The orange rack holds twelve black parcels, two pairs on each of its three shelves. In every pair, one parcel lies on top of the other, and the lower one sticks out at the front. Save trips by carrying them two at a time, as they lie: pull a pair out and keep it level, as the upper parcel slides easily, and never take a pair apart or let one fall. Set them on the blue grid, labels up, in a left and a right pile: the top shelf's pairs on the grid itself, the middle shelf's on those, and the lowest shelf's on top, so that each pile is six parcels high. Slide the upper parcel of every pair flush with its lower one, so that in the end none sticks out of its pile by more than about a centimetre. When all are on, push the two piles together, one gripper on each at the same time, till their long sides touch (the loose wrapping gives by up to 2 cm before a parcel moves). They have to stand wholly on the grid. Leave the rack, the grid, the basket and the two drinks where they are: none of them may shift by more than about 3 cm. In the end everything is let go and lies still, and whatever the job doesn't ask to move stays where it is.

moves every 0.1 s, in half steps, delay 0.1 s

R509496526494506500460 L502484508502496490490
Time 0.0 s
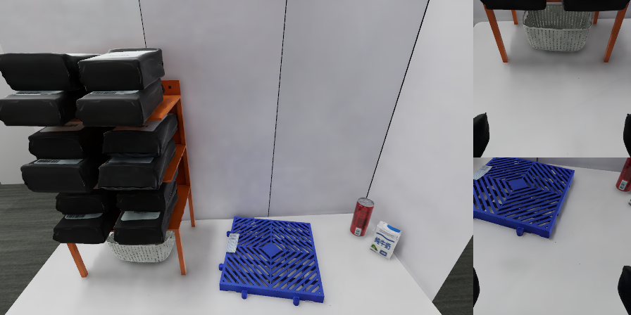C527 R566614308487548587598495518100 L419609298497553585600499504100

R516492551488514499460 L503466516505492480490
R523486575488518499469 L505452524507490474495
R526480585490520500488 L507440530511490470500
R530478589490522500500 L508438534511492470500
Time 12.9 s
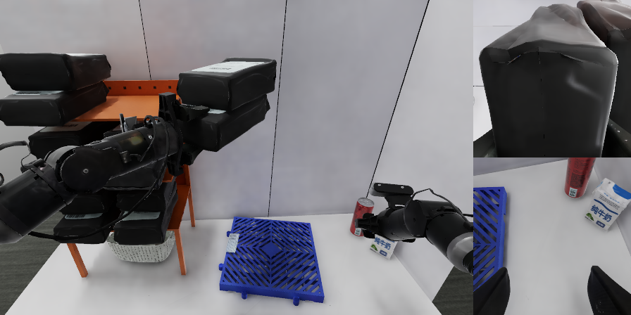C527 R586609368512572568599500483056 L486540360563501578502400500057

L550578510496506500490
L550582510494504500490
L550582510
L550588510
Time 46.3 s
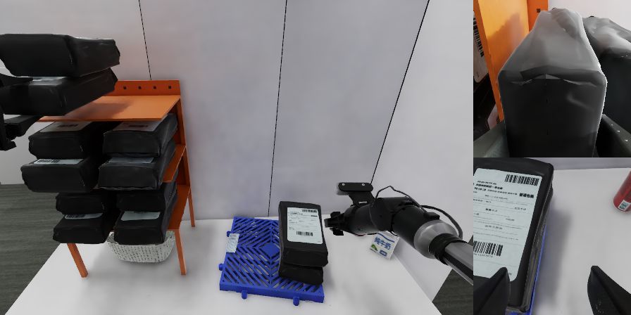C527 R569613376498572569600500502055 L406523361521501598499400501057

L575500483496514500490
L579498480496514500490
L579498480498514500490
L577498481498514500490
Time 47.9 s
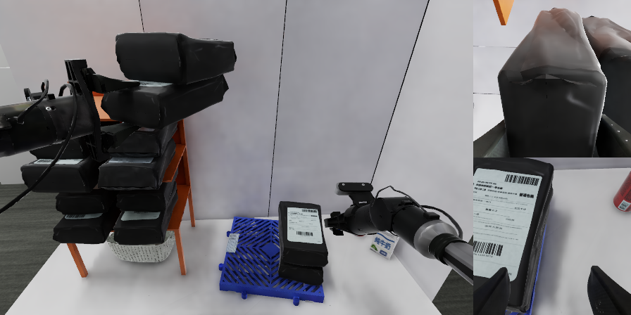C527 R569613376498572569600500502055 L460524349559502581499400503057

L548526500502506502490
L550534502502506502490
L552552506
L552564510502502502490
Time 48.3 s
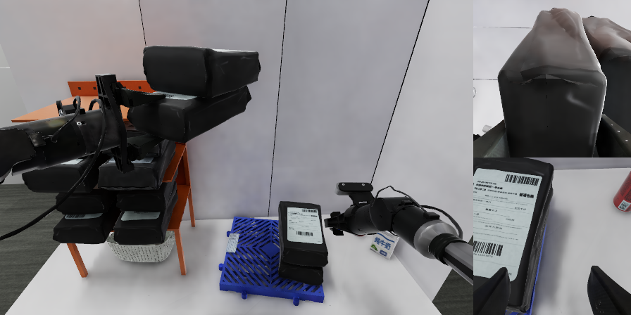C527 R569613376498572569600500502055 L471531348565503576500400504057

L532546509
L524544509506498500490
L522550511506496500490
L522550511508496502490
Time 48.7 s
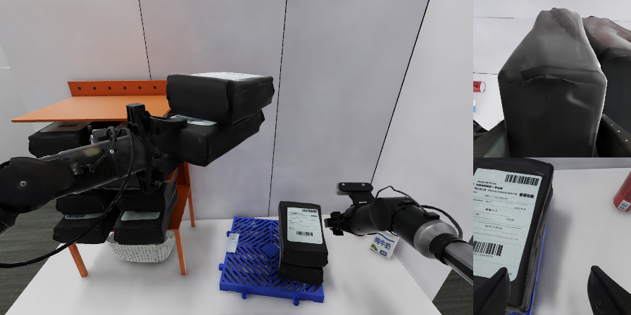C527 R569613376498572569600500502055 L476540349565505576501400505057

L522558511506494500490
L519562513508492502490
L517564513506492500490
L515568515506490500490
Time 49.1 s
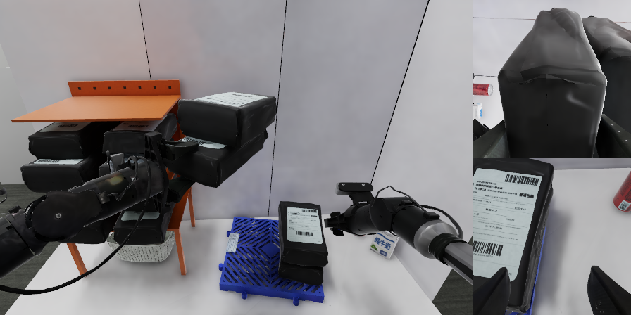C527 R569613376498572569600500502055 L480552351563505578500400506057

L517572517508490502490
L519578519508488502490
L517552515506492502490
L517552513506492502490
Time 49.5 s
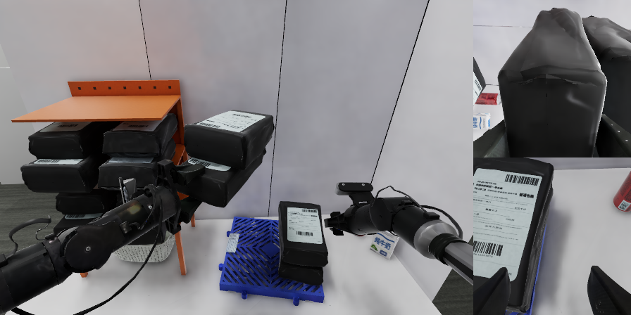C527 R569613376498572569600500502055 L482567353558504581500400505057

L517558513506490502490
L519572515508488502490
L518556511506492504490
L518558511506492504490
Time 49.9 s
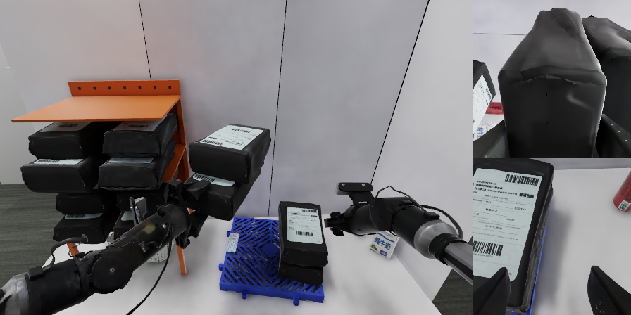C527 R569613376498572569600500502055 L484578355552504585500400505057

L522560509506492502490
L524572511506490500490
L520554507504494500490
L522556505504494502490
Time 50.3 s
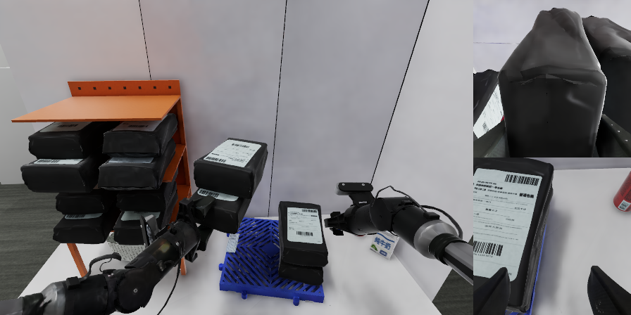C527 R569613376498572569600500502055 L485589357547505588501400505057

L524560505506494502490
L528572507506492500490
L524554505504496500490
L528554501504498500490
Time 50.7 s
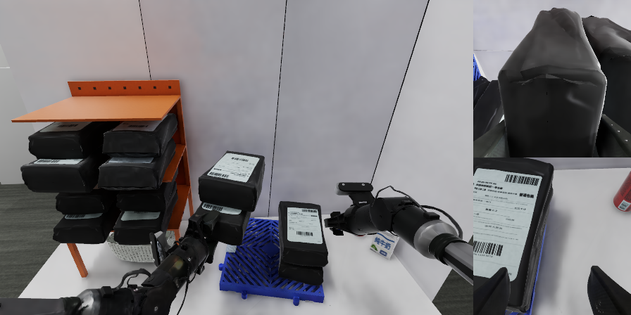C527 R569613376498572569600500502055 L487599359542505591501400505057

L534558502504498500490
L540570500504496502490
L534552498
L538550496504498502490
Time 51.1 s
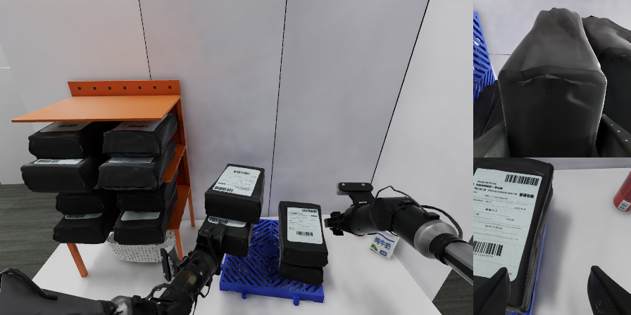C527 R569613376498572569600500502055 L490610360538507592502400507057

L544550496504498500490
L552558496504498500490
L544542496
L546540494504502498490
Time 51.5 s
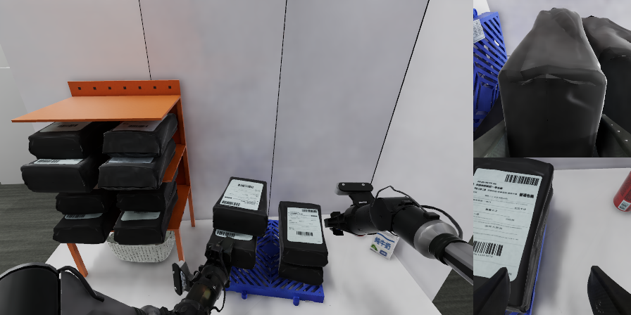C527 R569613376498572569600500502055 L495623360533510594504400509057

L548536494504502498490
L548536492502502496490
L544534492
L536522494504504498490
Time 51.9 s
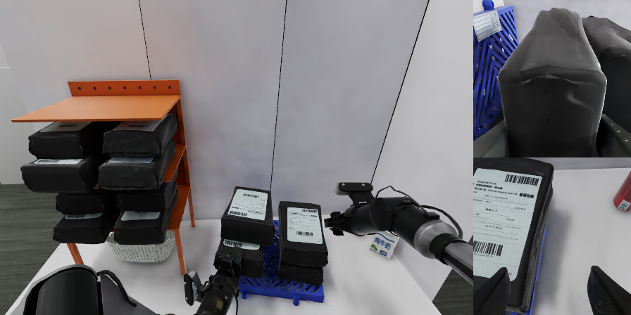C527 R569613376498572569600500502055 L500629360532511594504401510057

L532514493504504498490
L532510493504504496490
L532508491504506496490
L530506491504506496490
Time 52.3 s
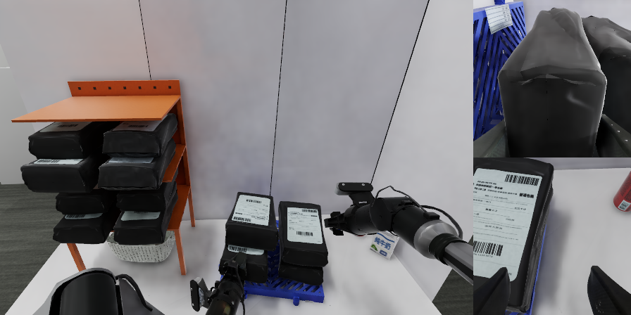C527 R569613376498572569600500502055 L502634360530512595503401511057

L528506491504506498490
L528506493504506496490
L528506493502506496490
L526502493504506498490
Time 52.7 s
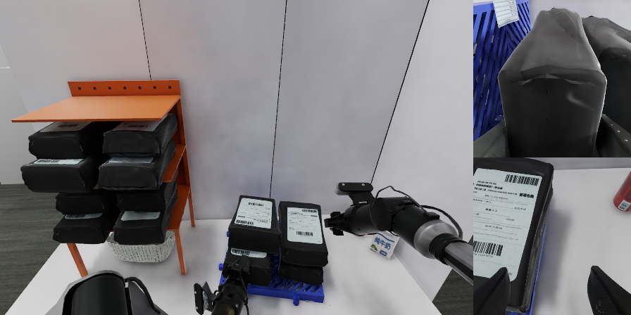C527 R569613376498572569600500502055 L504636360530513594502401512057

L522498491504506498490
L520496491504508498490
L518494493504508498490
L518494493504508500490
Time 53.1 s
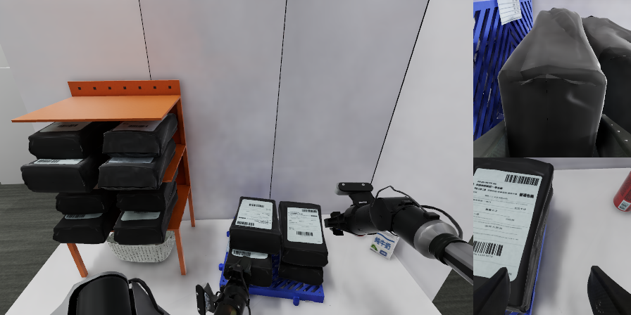C527 R569613376498572569600500502055 L505637360530513595501401513057

L518494493506508500490
L516494493506506500490
L514494495504506500490
L508494496
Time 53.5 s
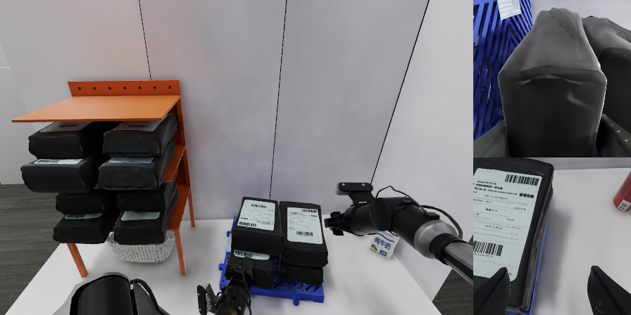C527 R569613376498572569600500502055 L507637359532512594502401512057

L502494500
L500496500
hold
L498496502
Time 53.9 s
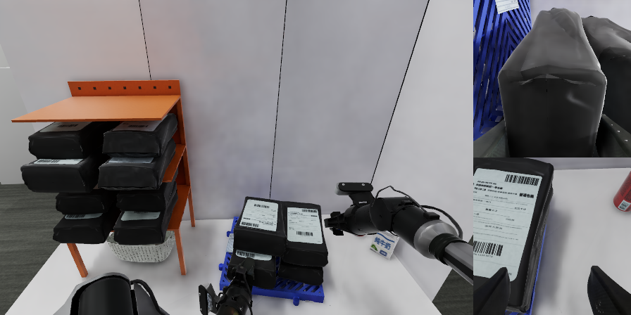C527 R569613376498572569600500502055 L507637359533512594502401512057

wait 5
L498510502
L496522502498498500490
L494532502
L494536502496498500490
L492536502496496500490
L492532504
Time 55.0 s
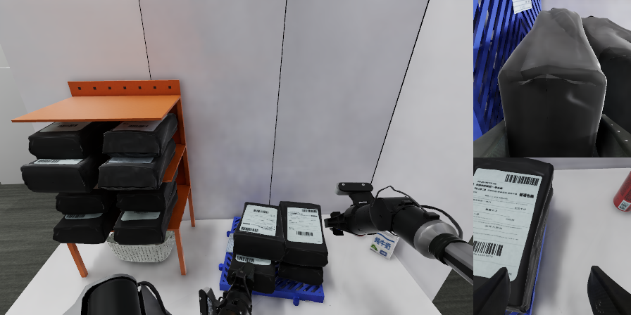C527 R569613376498572569600500502055 L507642359533515593502401515057

L492526504
L492520504500496500490
L492520506500498504521
L494526504498498510521
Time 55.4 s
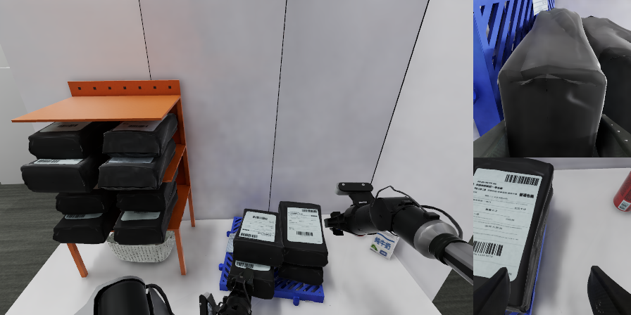C527 R569613376498572569600500502055 L507647359532517593503401517058

L492536504491498512524
L492556502483500513509
L490560500481500511519
L490558498481500511516
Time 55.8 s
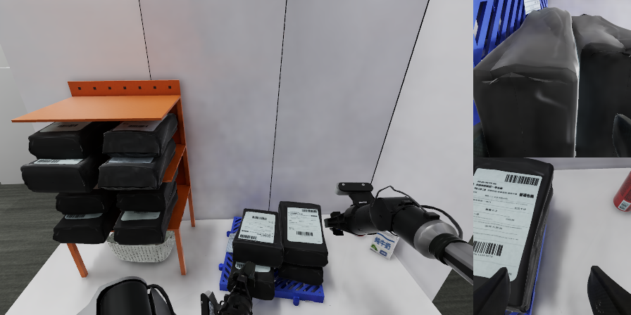C527 R569613376498572569600500502055 L508646360532515594504401514091

L490552496484500509508
L490550496484500509500
L490548496484500509500
L490548496484500509500
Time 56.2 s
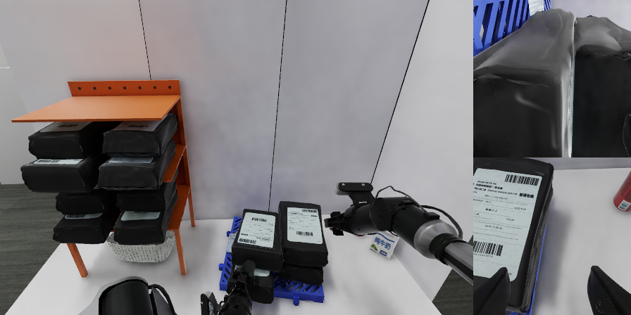C527 R569613376498572569600500502055 L507647360532516593504401516099

L493540484486500507500
L493528472490500506500
L494518452492494506500
L495512440490490506500
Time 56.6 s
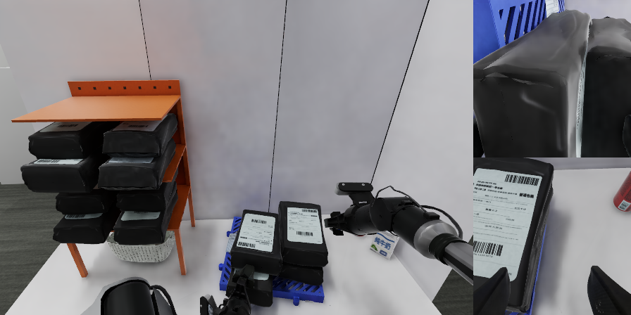C527 R569613376498572569600500502055 L507651357531522593507402521099

L495504442492486504500
L492500452494486504500
L492498462494488502500
L493496468496490502500
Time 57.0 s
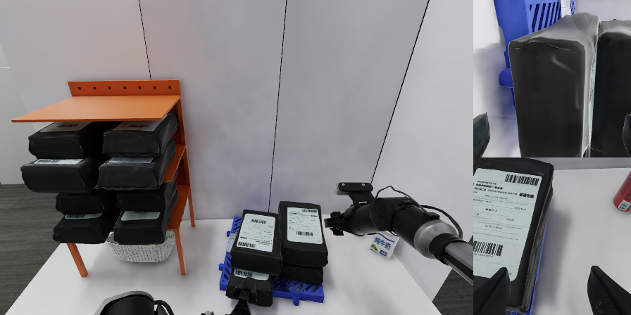C527 R569613376498572569600500502055 L506652350524525594508403524099

L495494474496492500500
L497492476496492500500
L501492478498494498500
L501492478498494498500
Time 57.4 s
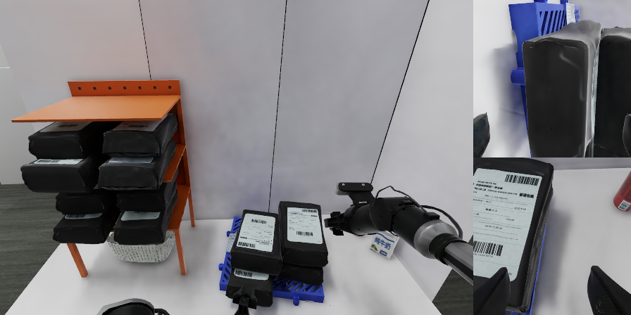C527 R569613376498572569600500502055 L505652346519527594507404526099

L501492480
L501494486
L502494490
L502494494
